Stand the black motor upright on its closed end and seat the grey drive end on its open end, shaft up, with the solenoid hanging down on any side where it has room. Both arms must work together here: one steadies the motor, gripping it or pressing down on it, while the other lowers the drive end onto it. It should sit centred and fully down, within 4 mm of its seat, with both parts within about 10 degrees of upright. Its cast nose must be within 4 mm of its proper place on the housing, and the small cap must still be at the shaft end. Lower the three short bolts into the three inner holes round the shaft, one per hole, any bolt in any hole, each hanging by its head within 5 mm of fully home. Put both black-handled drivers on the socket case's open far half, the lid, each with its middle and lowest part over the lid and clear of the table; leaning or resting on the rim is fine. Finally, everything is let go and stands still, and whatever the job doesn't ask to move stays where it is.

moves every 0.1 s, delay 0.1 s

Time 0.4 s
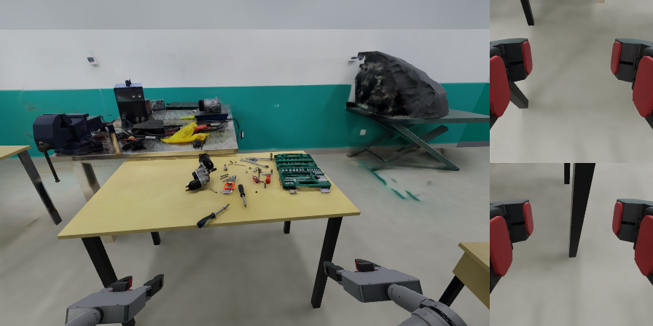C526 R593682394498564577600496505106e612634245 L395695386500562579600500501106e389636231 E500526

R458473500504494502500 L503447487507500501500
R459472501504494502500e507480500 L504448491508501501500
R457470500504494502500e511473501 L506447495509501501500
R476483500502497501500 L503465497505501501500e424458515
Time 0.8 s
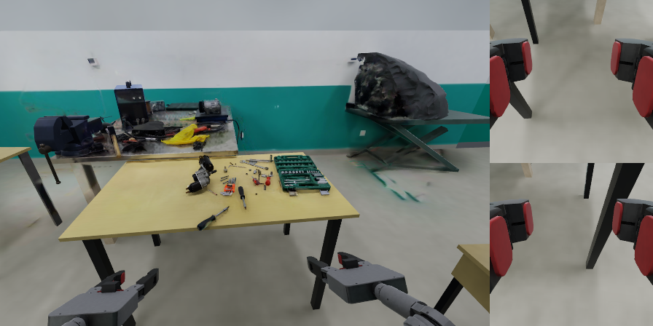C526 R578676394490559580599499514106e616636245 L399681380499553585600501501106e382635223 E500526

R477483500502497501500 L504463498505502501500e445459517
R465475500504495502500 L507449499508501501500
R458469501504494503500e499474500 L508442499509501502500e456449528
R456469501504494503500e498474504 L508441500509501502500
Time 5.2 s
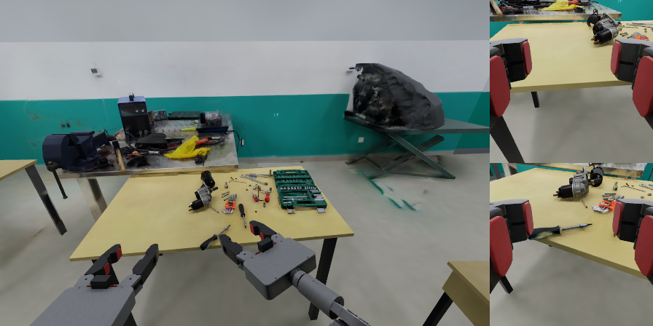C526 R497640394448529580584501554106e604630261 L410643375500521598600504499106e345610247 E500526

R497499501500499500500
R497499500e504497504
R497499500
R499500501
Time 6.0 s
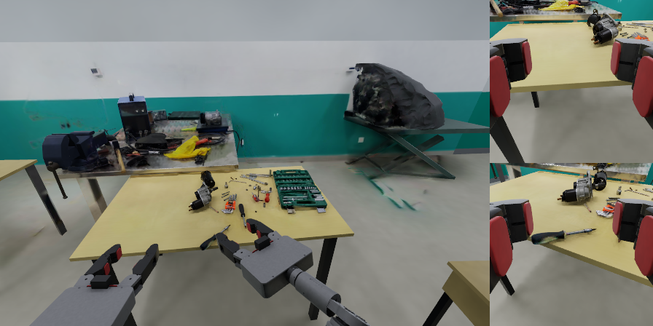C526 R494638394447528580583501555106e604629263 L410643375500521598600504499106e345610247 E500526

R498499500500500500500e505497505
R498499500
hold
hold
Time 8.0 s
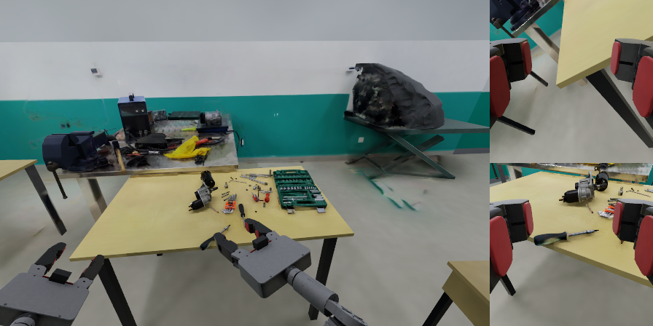C526 R492638394447528580583501556106e604629264 L351652377465533588576565506106e335596244 E500526

L420489492487494523500e488475498
L422483491486494523500e490475500
L425477491485495522500e490473501
L430474489485495521500e491472500
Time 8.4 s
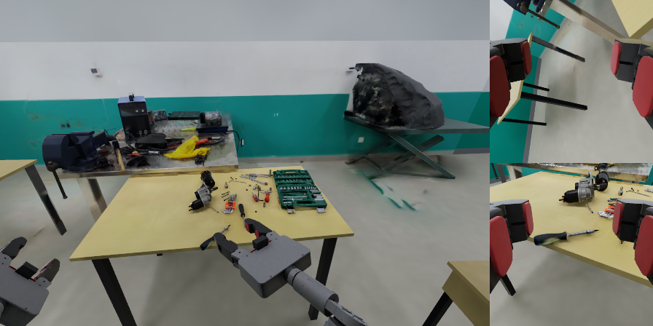C526 R492638394447528580583501556106e604629264 L316646373446534577549587495106e330586243 E500526

L437471489485496520500e493473502
L443467490484497519500e494472502
L451469489483497517500e495473504
L458464492484498515500e497473505
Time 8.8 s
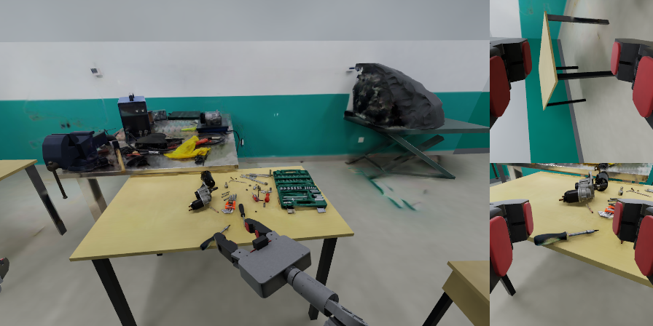C526 R492638394447528580583501556106e604629264 L290632369432533566522594475106e327574244 E500526

L466465494484499514500e498473505
L474464497485500513500e499474507
L481466499486501511500e500475507
L488473499485502509500e501477507
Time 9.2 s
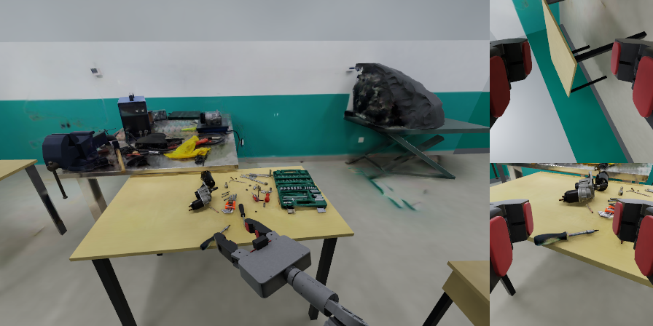C526 R492638394447528580583501556106e604629264 L276617366425533557504588454106e326563246 E500526

L494470503486503509500e502479508
L500478504486503508500e502480509
L504478506487504506500e503480509
L508482506488505505500e502483507
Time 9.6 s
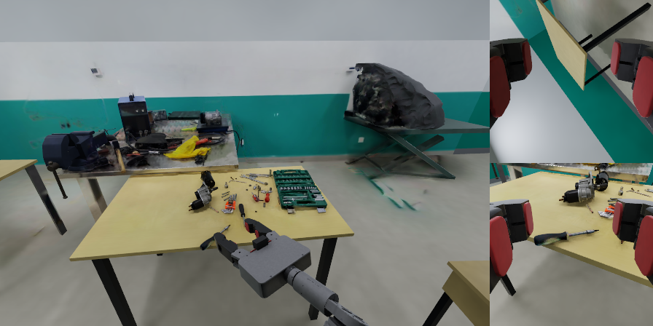C526 R492638394447528580583501556106e604629264 L274605368423535554491576436106e327554249 E500526

L510482507489505505500e503485506
L512484508490505505500e504487507
L514489508491506504500e503489506
L514491507492505503500e503490504
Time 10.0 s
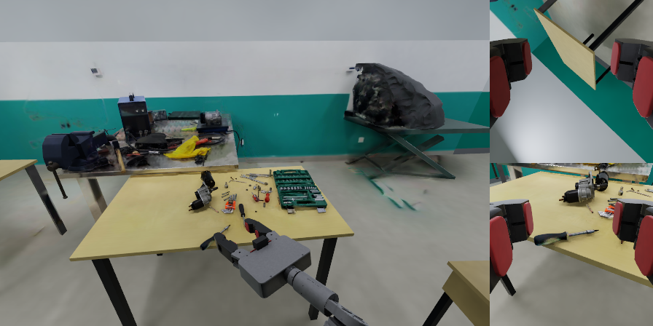C526 R492638394447528580583501555106e604629264 L278597371425538554480565426106e329548252 E500526

L512492506494504502500e503492504
L510495505495504501500e502493503
L508496504496503501500e501495502
L505498502e501498502
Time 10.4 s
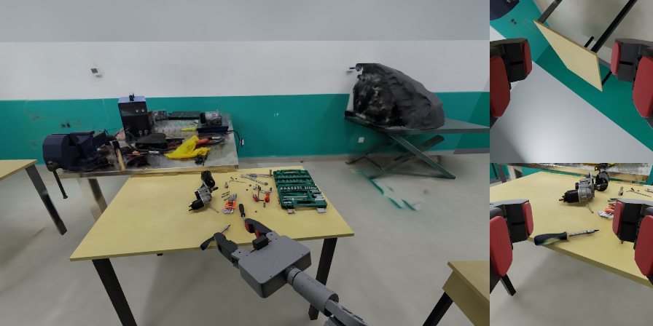C526 R492638394447528580583501556106e604629264 L282594373427541555474557422106e330545253 E500526

L502500500e500499501
hold
hold
hold
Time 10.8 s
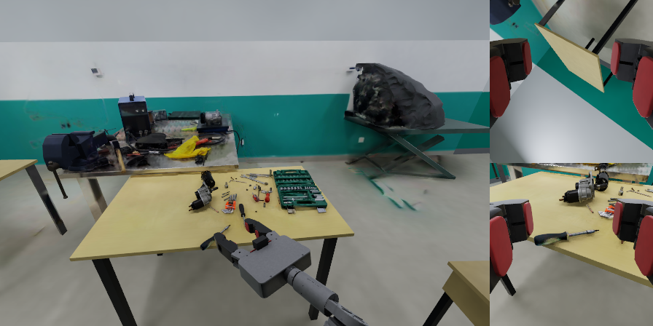C526 R492638394447528580583501556106e604629264 L284594374427541555473556422106e330544254 E500526

hold
L498500499e500500500
L492499497497499502500e501499501
L485497494495498503500e502497504
L478498489493496504500e503495505
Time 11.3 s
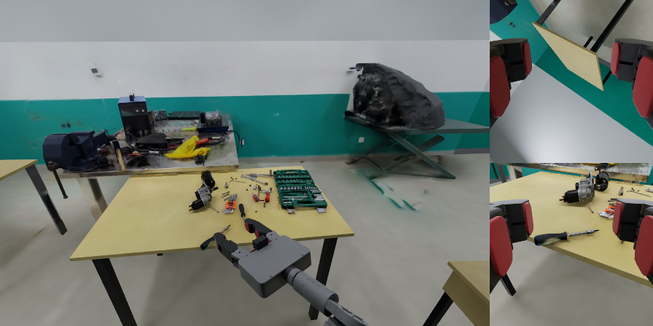C526 R492638394447528580583501556106e604629264 L281594373426542553472553420106e330544254 E500526

L473498485490495504500e504494508
L471498483488495504500e505493509
L470498481487494503500e506492510
L473499479486494502500e507492512
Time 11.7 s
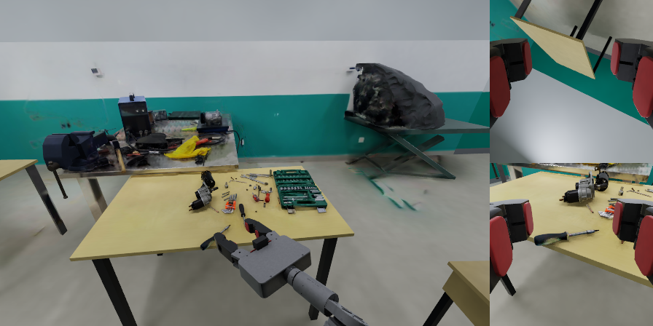C526 R492638394447528580583501556106e604629264 L269593366420544541476539411106e332541257 E500526

L478501478485495501500e507493512
L483504479484496498500e508493514
L490509480483497496500e509494515
L498515481483499493500e510496516
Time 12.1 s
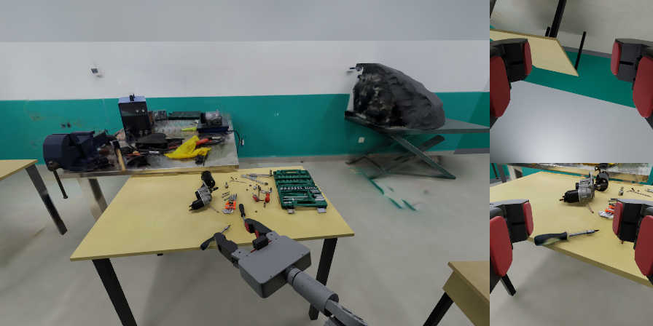C526 R492638394447528580583501556106e604629264 L261593357418552524483517403106e335538263 E500526

L508520485484501490500e510497516
L519526489484502488500e511498518
L528531492485504486500e512499519
L536533496486507484500e511501517
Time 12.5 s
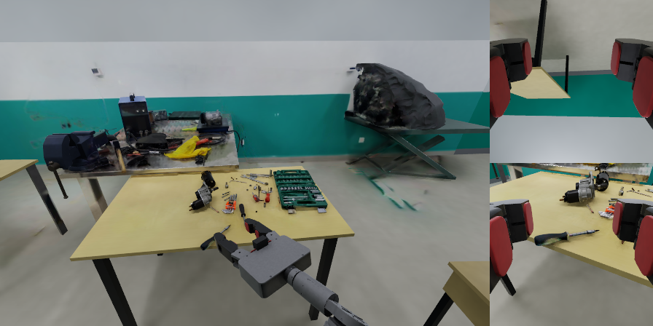C526 R492638394447528580583501555106e604629264 L265602351428568511481496402106e340537271 E500526

L546535500487509482500e512502517
L553537503489510481500e512503517
L558536505491512481500e511505515
L560533506492513481500e510506514
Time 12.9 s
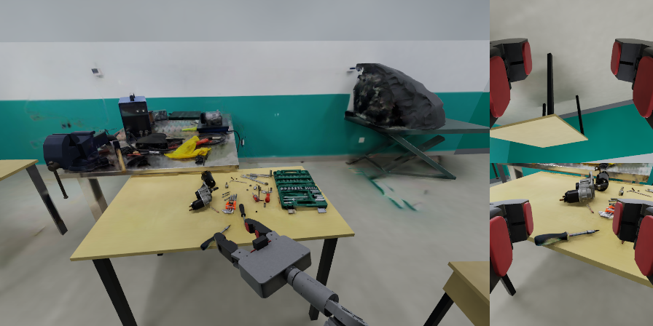C526 R492638394447528580583501555106e604629264 L285617352450586506465486407106e345538279 E500526

L561530507493513482500e511506515
L560526507495512483500e510506513
L556521507497511484500e509505510
L548516506498510486500e507505509
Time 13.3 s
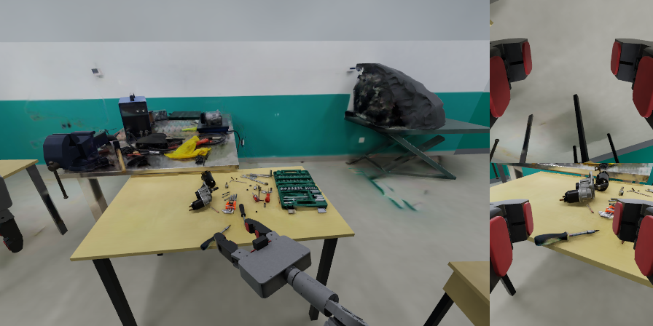C526 R492638394447528580583501555106e604629264 L310629356476597505445491417106e349541284 E500526

L540512505499508489500e506504507
L529508503499506492500e505503505
L516504502499504496500e504501504
L506501501e501500501
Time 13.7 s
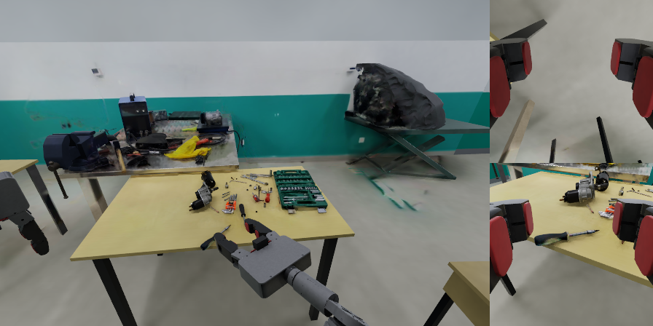C526 R492638394447528580583501555106e604629264 L325634358491599506435498424106e351543287 E500526

hold
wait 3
B505500496
B510500493
B515499490
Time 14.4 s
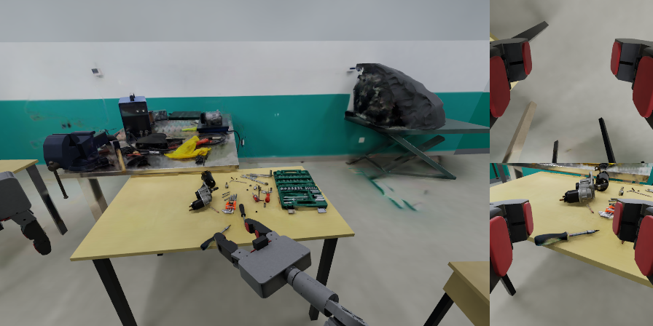C526 R492638394447528580583501555106e604629265 L326634358491599505435498424106e352543288 E500526

B519499489
B520499487
B521499487
B521499486
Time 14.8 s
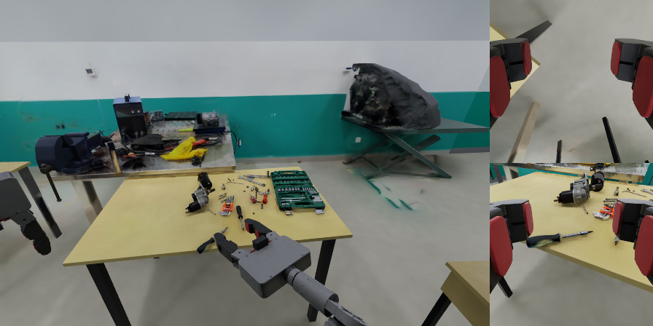C527 R489643396447528580584501555106e600634266 L323639362491599506434499425106e348548291 E500526

B521499486
B521499486
B521499487
B521498487
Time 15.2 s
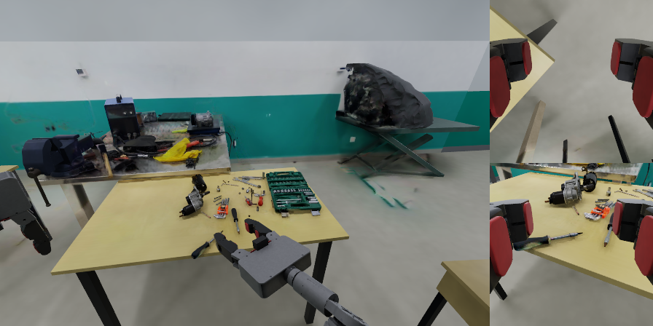C526 R488643398448528581584501554106e597634267 L321640366491599506433499425106e345548295 E500526

B521498487
B520498487
B520499486
B520499486
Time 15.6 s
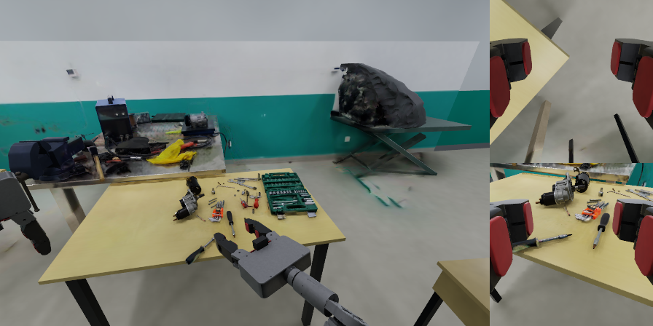C526 R491644398447528580584501555106e602635267 L325641363491599506434499425106e350549292 E500526

B521499486
B521499487
B521498487
B521498487
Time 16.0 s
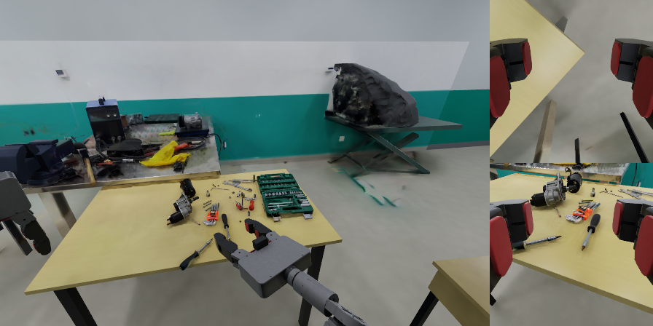C526 R490641397448528581584501554106e599632266 L324638365491599506433499425106e348546294 E500526

B521498487
B521499486
B521499486
B521499486
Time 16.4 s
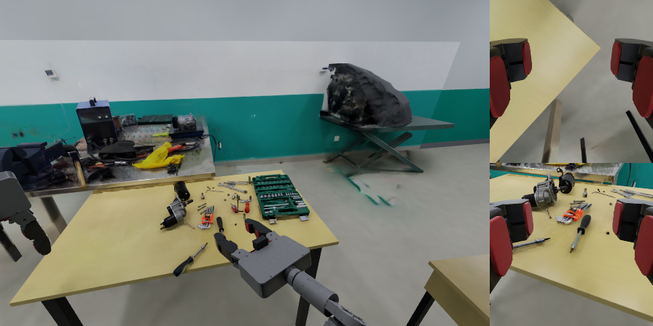C526 R490640400449528581585501553106e598631268 L323636368491599506433499426106e347545297 E500526

B521499486
B521499487
B521498487
B521498487
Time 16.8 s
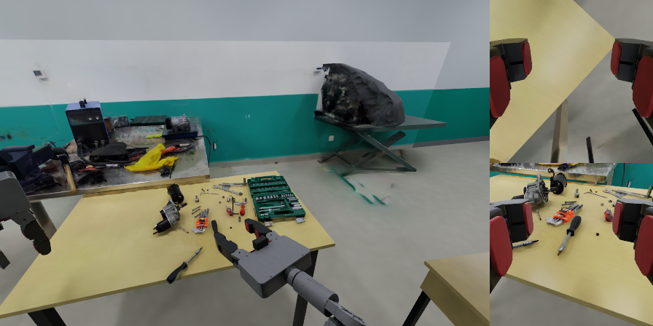C526 R489645394447528580584501555106e600636263 L323641360491599506434499425106e348550289 E500526

B521498487
B521499486
B521499486
B520499486
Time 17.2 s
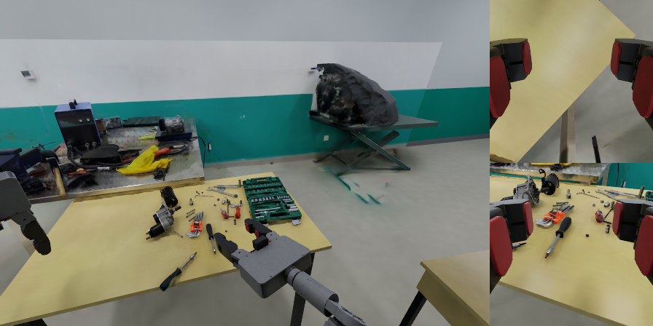C526 R488640395448528581584501554106e597631264 L322637363491599506433499425106e345545292 E500526

B520499487
B520499487
B521499487
B521499487
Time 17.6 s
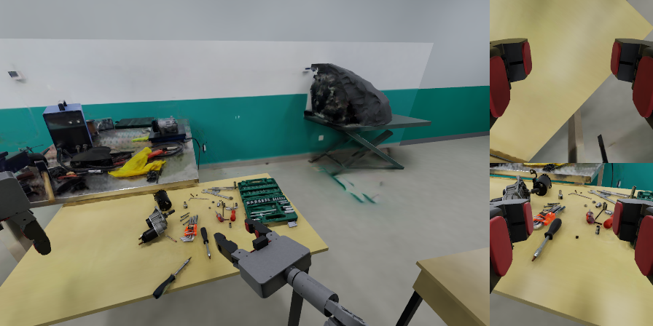C527 R488650394448528581584501554106e597641262 L321646361491599506433499425106e345555290 E500526

B521499486
B521499486
B521498486
B521498487
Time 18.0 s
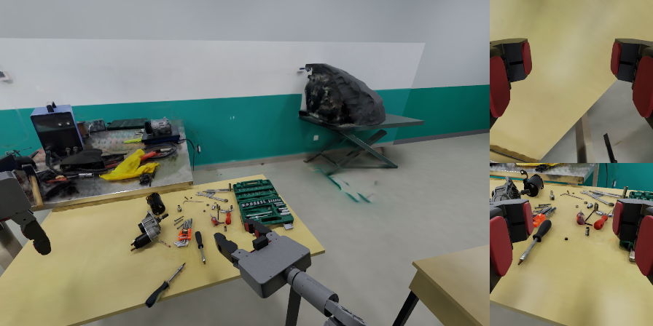C526 R490643398448528581584501554106e600634267 L324640364491599506434499425106e348548293 E500526

B521498487
B521499487
B521499486
B521499486
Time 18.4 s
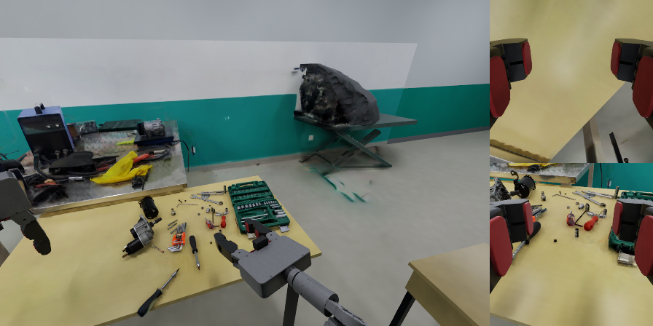C526 R485642399448528581584501554106e594633268 L318639367491599506433499426106e342547296 E500526

B521499486
B521499486
B521499487
B521499487
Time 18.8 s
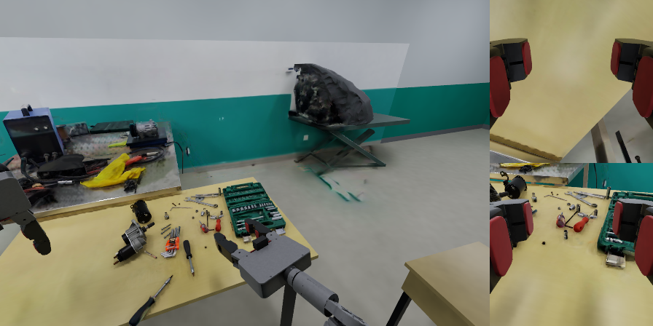C526 R488640399448528581584501554106e596631267 L321637367491599506433499426106e345545296 E500526

B521499487
B521499487
B521499486
B521499486
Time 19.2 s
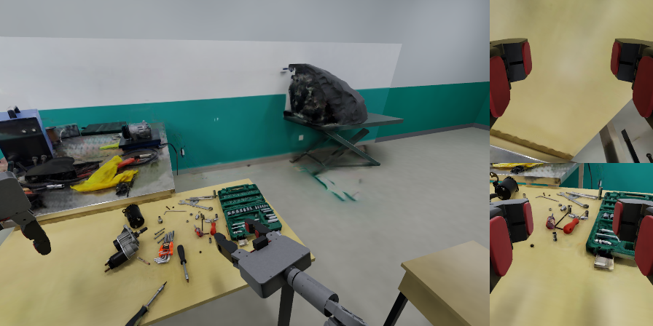C527 R492644397448528581584501554106e601635265 L326640364491599506433499425106e350549293 E500526

B521499486
B521499487
B521499487
B521499487
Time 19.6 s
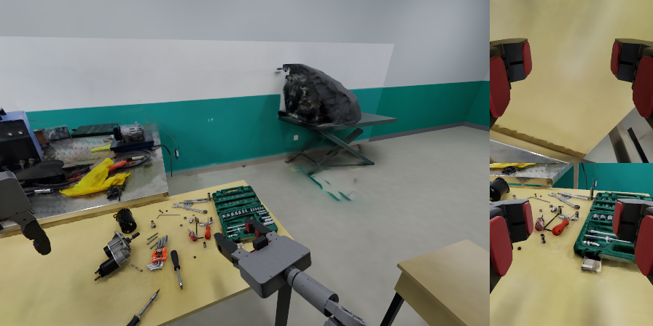C527 R490644396447528580583501555106e601635266 L324640361491599506434498425106e349549290 E500526

B521499487
B521499486
B521499486
B521499486
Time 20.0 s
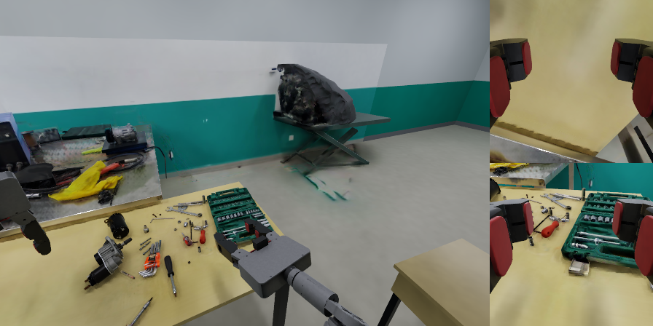C526 R485643401449528581585501553106e592634268 L318639370491599506433498426106e341548298 E500526

B521499487
B521499487
B521499487
B521499487
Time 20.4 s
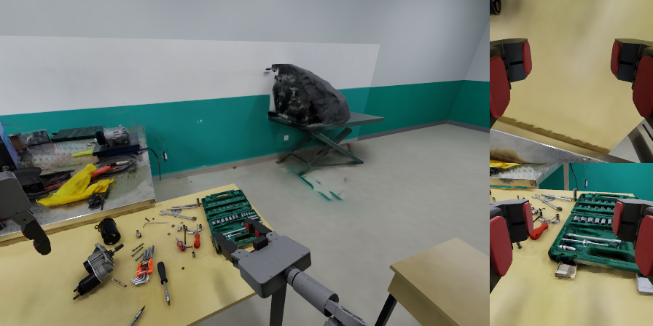C526 R489643397447528580584501555106e599634267 L323640363491599506434499425106e347548292 E500526

B521499486
B521499486
B521499486
B521499486
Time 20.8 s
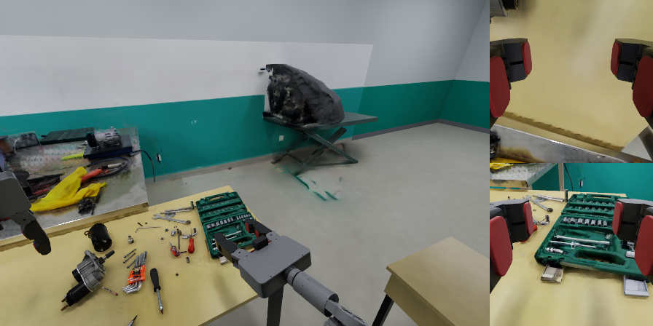C526 R492642397448528581584501554106e601633265 L325639364491599506434499425106e349547293 E500526

B521499487
B521499487
B520499487
B520499487
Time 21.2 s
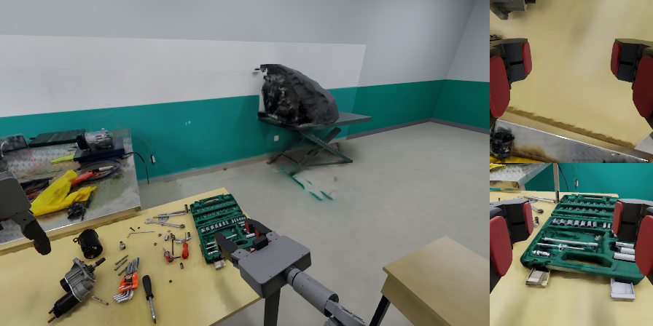C527 R489645397448528581584501554106e598636265 L322642364491599506433498425106e346550293 E500526

B520499487
B521500486
B521500486
B521500486
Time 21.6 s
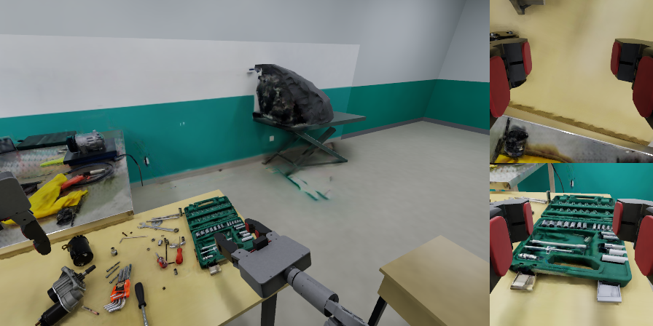C527 R491640394447528580584501555106e601631264 L324637360491599506434499425106e349545289 E500526

B521499487
B521499487
B521499487
B521499487
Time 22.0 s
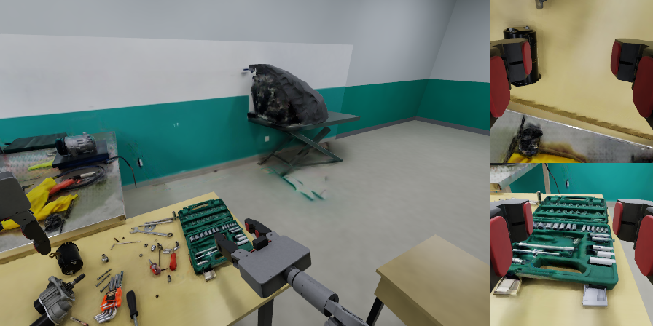C527 R489644396447528580584501555106e600635266 L323641361491599506434498425106e348549291 E500526

B521499486
B521499486
B521499486
B521500486
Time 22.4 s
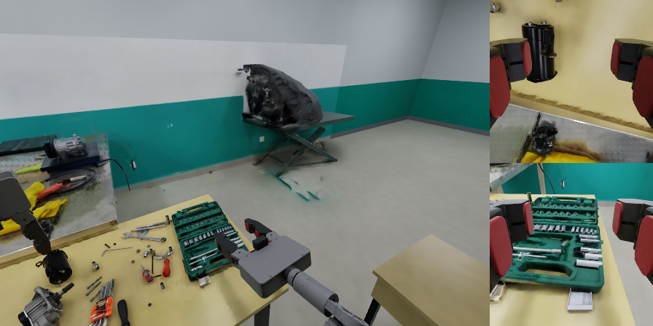C527 R490643397447528580584501555106e600634266 L323640362491599506434498425106e348548291 E500526

B521500487
B521500487
B516500490
B511500493
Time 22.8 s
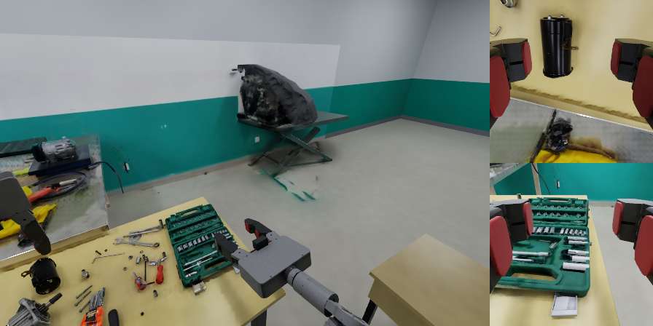C525 R494639401448528581584501554106e603630269 L328636368491599506433498425106e352544296 E500526

B507500496
hold
hold
hold
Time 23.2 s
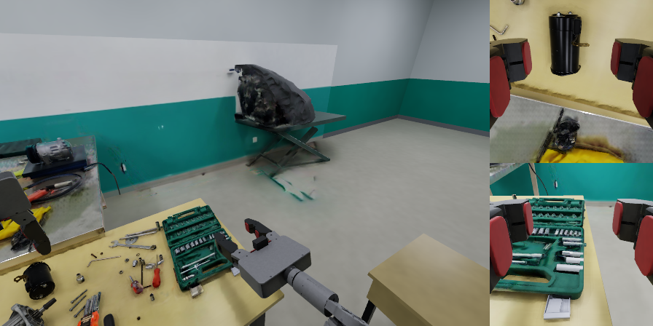C526 R490641398447528580584501555106e600632267 L323637364491599506434498425106e348546293 E503529

E729610
E729610
E682564
E612516
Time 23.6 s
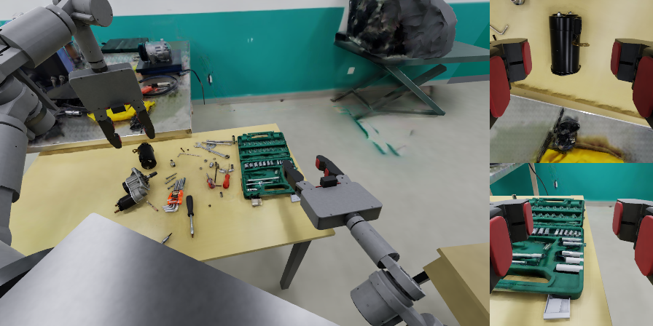C545 R552638385483528594598501518106e603629222 L386634419494599508410498456106e381543344 E526546

E540501
E507500
hold
hold
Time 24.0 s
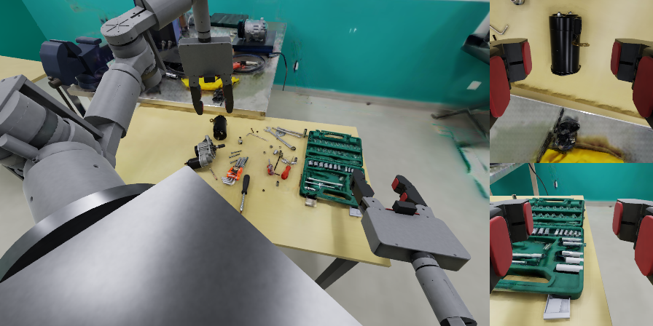C548 R603639354521528594598501478106e587630183 L463635449498599510400498495106e430545382 E546548

L503516507e501508501
L506552522503501500500e504525503
L505577530505503500500e501539504
L501564524504502500500e502532502
L498529509e503514500
